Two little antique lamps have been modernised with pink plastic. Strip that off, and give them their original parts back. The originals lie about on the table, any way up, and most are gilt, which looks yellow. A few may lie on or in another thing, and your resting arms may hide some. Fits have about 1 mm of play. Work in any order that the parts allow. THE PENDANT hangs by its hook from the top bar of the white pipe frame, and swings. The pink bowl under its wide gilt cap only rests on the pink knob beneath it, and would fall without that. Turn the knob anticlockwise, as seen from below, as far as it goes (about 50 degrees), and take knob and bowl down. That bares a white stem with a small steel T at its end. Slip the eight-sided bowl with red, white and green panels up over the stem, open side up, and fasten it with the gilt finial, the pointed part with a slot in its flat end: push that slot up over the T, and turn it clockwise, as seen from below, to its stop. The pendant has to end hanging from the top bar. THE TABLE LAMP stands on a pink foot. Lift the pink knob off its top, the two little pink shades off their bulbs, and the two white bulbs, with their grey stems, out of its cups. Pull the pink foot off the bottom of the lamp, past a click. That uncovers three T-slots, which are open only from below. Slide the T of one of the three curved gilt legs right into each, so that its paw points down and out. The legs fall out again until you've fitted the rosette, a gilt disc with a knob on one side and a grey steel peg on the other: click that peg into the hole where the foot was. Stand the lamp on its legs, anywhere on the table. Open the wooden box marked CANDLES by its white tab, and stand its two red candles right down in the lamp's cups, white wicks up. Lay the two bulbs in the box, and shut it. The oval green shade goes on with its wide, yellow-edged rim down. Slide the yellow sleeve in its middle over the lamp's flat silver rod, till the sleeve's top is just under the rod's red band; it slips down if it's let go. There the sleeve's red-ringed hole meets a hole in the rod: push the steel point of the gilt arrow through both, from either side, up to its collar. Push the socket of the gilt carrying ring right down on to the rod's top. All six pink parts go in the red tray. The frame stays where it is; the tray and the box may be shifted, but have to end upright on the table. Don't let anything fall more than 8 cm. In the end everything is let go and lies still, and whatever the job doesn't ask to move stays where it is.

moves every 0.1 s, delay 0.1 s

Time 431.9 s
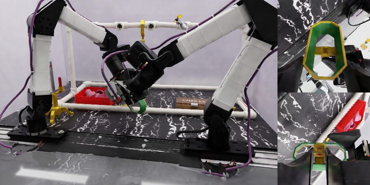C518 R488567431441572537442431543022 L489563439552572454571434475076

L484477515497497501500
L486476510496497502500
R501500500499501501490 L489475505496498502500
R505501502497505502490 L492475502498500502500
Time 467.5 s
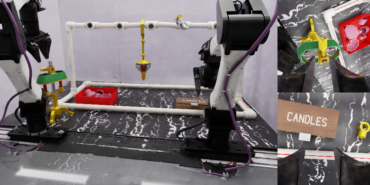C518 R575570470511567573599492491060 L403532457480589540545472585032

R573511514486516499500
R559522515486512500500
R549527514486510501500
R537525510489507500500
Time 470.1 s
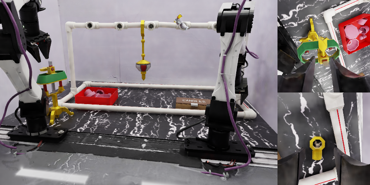C518 R610586481530584545592488462060 L403532457480589540545472585032

R499511503498507503500
R499512504498507503500
R499513505498508503500
R499511505499506502500
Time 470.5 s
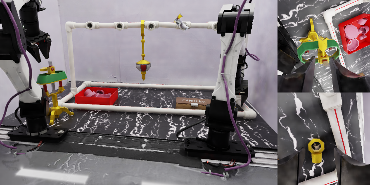C518 R611588481531586541589488457060 L403532457480589540545472585032

R498508505500504501500
R497505505
R497503506
R497503506
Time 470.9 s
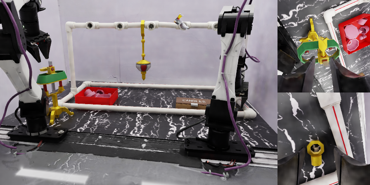C518 R612590481531587539588488454060 L403532457480589540545472585032

R497503506
R497502505
R498502505
R499500504
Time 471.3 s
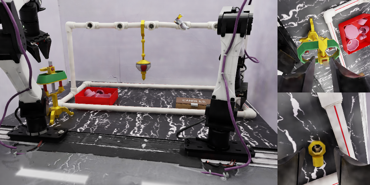C518 R611591481532587538588489453060 L403532457480589540545472585032

R500499504
R500499503
R500499503
R501499503
R500499503
R500499503
R501499502
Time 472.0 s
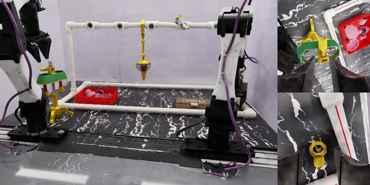C518 R611591482532587538587489453060 L403532457480589540545472585032

R500499502
hold
hold
hold
hold
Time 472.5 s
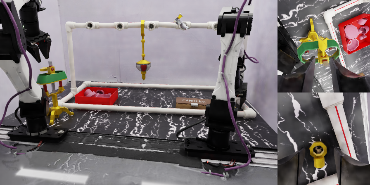C518 R611591482532587538587489453060 L403532457480589540545472585032

hold
R500499501500500500460
R500499501500500500460
R500499501500500500471
R500499500500500500487
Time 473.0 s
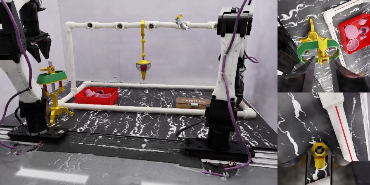C518 R611591482532587539587489453034 L403532457480589540545472585032

R500499500500500500487
R500499500500500500487
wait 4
R495493492498501501490 L495489501500500503528
R490487484497501502490 L490478502501499507528
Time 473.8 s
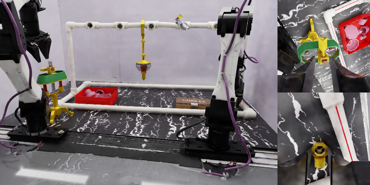C518 R611591482532587539587489453034 L403532457480589540545472585036

R485480477496502502490 L478461506508496513520
R481474470495503502490 L467453507513493518500
R481462480500499498490 L461451504516491521500
R480457490504494494490 L459449503517490522500
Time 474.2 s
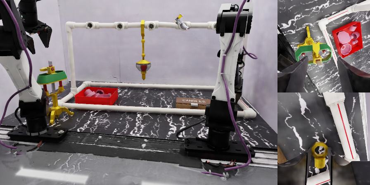C518 R609587482532586540588489454034 L400523461474585546546469583060

R479462502508484488490 L461453503516490520500
R479470509510476482490 L466458503514491518500
R480480511510470475490 L473468502511492514500
R481485514511467470490 L479476501508494512500
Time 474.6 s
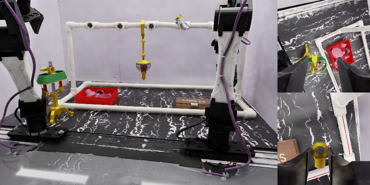C518 R603571486534577554592486463034 L390509462457571556545462581060

R479481516513467465490 L484483500506495509500
R479474519516467461490 L487489500503496506500
R475469519518468457490 L489492499502497505500
R473466517519470454490 L491493499502497504500
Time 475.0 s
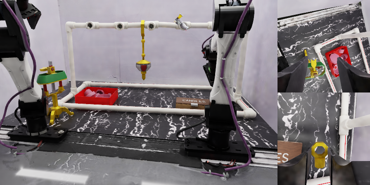C518 R592567492530558576591458496034 L387504462451564559545461580060

R470468514519473452490 L492494500502498504500
R468469511519475450490 L493494500502498504500
R469467507519478449490 L494495499502498503500
R470468504518481449490 L495496499
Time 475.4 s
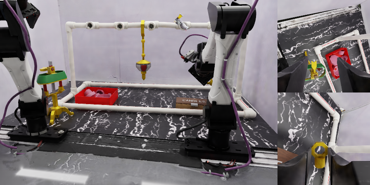C518 R580561498521532593564424511034 L386504462449562559545461580060

R466473496515483450490 L497498499
R461474490514485452490
R449477479512484458490
R440481472510484464490
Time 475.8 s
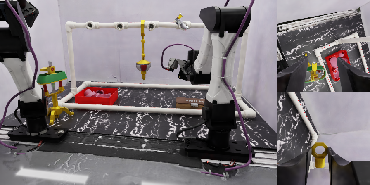C518 R566554500508510599522403508034 L385503462447561559544460581060

R435489462507484473490
R434493457504485480490
R437495450502485490490
R440497447500485497490
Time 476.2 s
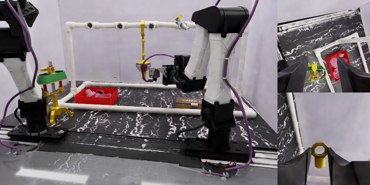C518 R541551491486504599495400503034 L385503462447561559544460580060

R443504446496485507490
R445514446491485512490
R441513448486483522490
R437509450483481530490
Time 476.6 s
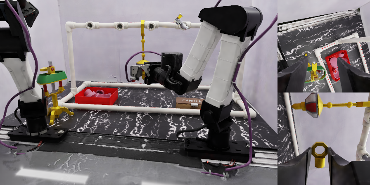C518 R515545475462498593503400499034 L385503462447561559544460580060

R433495459482480537490
R428480470481480543490
R427467485482481546490
R426465494482480546490
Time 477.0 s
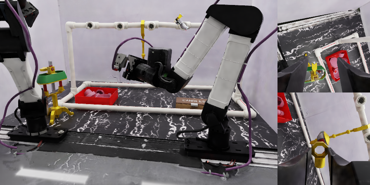C518 R490538461441491581536408516034 L385503462447561559544460580060

R427466501482479545490
R426463504484477544490
R424460504486476544490
R423461504487475543490
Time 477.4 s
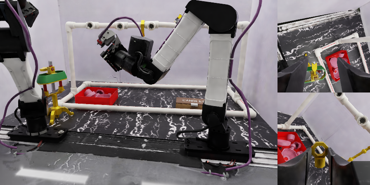C518 R470528462436478573563430533034 L385503462447561559544460580060

R420468500486473539490
R418475497486472536490
R418482488486471532490
R418488481486471529490
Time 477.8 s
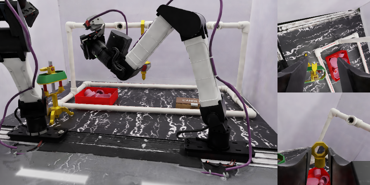C518 R441514464435455561576468557034 L385503462447561559544460580060

R429493473488473524490
R439495470490476520490
R460502476493482515490
R476508484496487511490
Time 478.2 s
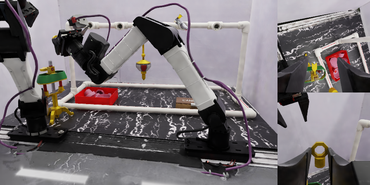C518 R418510457435443550565493576034 L385503462447561559544460580060

R487524494497492504490
R492535501498496499490
R494530502498497498490
R496521501499497497490
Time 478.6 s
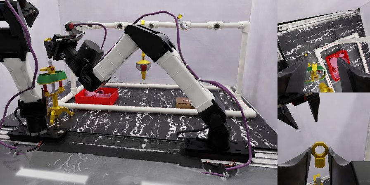C518 R414514454436439547560499580034 L385503462447561559544460580060

R498512501499498498490
R499507500
R498508501499498498490
R498509501499498497490
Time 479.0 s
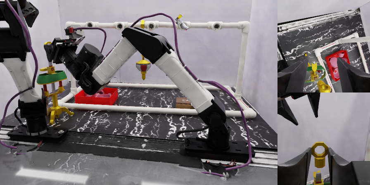C518 R413516454436439547560500580034 L385503462447561559544460580060

R498509501499498497490
R498509501499498497490
R498509502499499497490
R499509502499500497490
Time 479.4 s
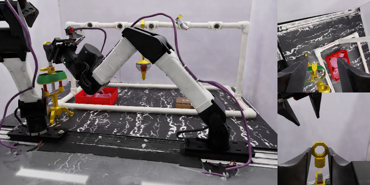C518 R413516453436439546558500581034 L385503462447561559544460580060

R499510502499500497490
R499509501499500497490
R499507501
R499503501
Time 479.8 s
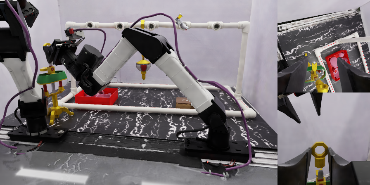C518 R413518453434440546557500582034 L385503462447561559544460580060

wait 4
R501500501
R501502502500501499490
R501504502
R501505502
R500506502
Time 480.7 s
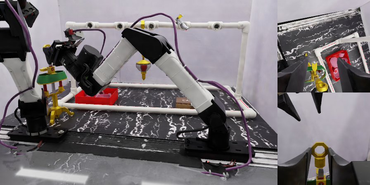C518 R412519453433441546557499582034 L385503462447561559544461581060

R500507502500501498490
R500508502
R500509502
R500508502
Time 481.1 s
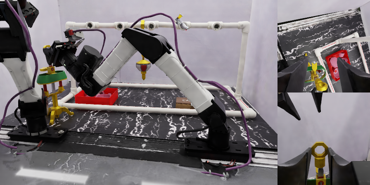C518 R412519453433442546557499582034 L385503462447561559544461581060

R500507502
R500507502
R500505502
R501505502
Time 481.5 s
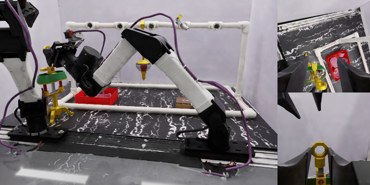C518 R412520453433442546557499582034 L385503462447561559544461581060

R501503502
R501500501
R501499501
R501499501
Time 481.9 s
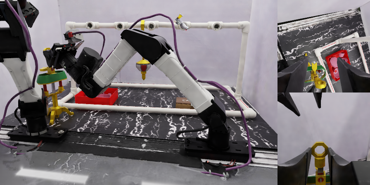C518 R412522453432443547558498582034 L385503462447561559544461581060

R501499501
R501499501
R501498501
R501498501
R501498500
R501498500
R501498500
R501498500
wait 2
R501500501
R501501501
R500502501499500499490
R500503501
R500506501
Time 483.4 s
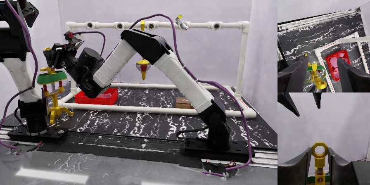C518 R412521453433442547558498582034 L385503462447561559544461581060

R500508501
R500510501
R500511501499499500490
R499510501
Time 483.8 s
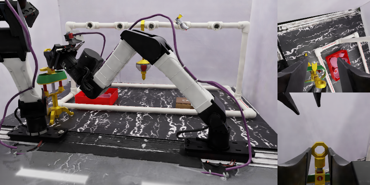C518 R412523454432443547558498582034 L385503462447561559544461581060

R500507501
R500504500
R500502500
R499502500
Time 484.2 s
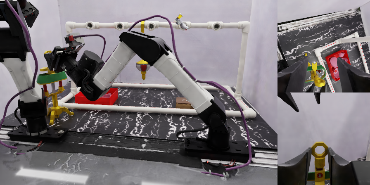C518 R412524454432443547558498581034 L385503462447561559544461581060

R499502500
R500502500
R500502500
R499502500
R499502500
R499502500
R499502500
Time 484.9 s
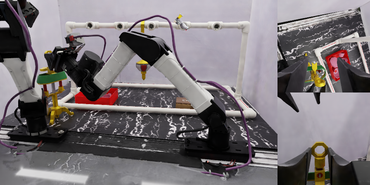C518 R413524454432443547557499582034 L385503462447561559544461581060

R499502500
R499502500
R499502500
R499502500
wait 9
R499501500500500500521
R499501500500500500521
R499501500500500500519
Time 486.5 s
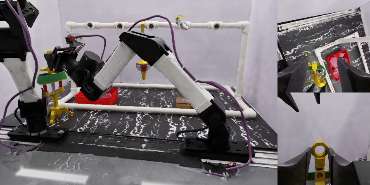C518 R412525454432443547557499582044 L385503462447561559544461581060

R500497500
R501493499
R502492499
R502492499
R501493500
R501494500
R506494497499501499500
R511494494498501498500
R516498490496501494500
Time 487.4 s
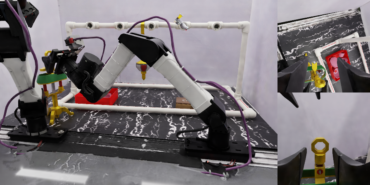C518 R412528454431445547557498582054 L385503462447561559544461581060

R520494487494501493500
R524484483493501493500
R526479483493501494500
R524481481493501495500
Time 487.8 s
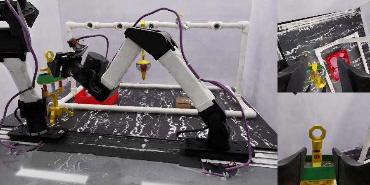C518 R418531452426456550558496582054 L385503462447561559544461581060

R517486483494500496500
R513491485495500497500
R510495488496500497500
R510494489496501498500
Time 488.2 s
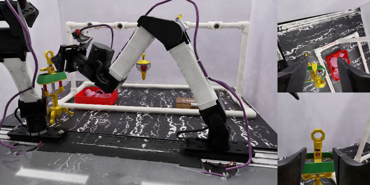C518 R423527449424461552557496582054 L385503462447561559544461581060

R510489489
R511485488498500501500
R511484489
R512485489498500501500
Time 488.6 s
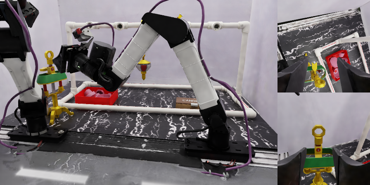C518 R425528447422465552557496582054 L385503462447561559544461581060

R509487490
R507489491
R504489492
R504491494
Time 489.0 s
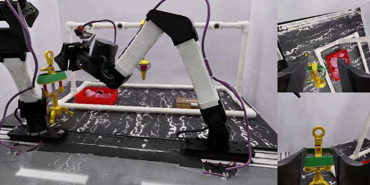C518 R427526446422466552557496582054 L385503462447561559544461581060

R504491494
R503492497
R502496500
hold
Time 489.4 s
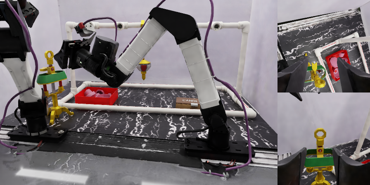C518 R427524444423465553557498582054 L385503462447561559544461581060

hold
hold
hold
hold
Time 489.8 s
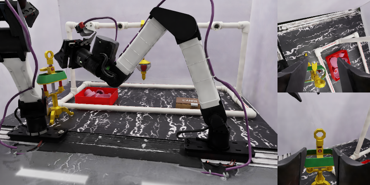C518 R428524444423465553557498582054 L385503462447561559544461581060

hold
hold
hold
hold
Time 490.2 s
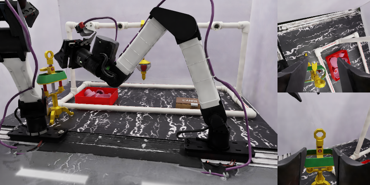C518 R428524444423465553557498582054 L385503462447561559544461581060

hold
hold
hold
hold
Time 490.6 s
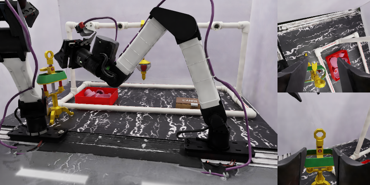C518 R428524444423465553557498582054 L385503462447561559544461581060

done
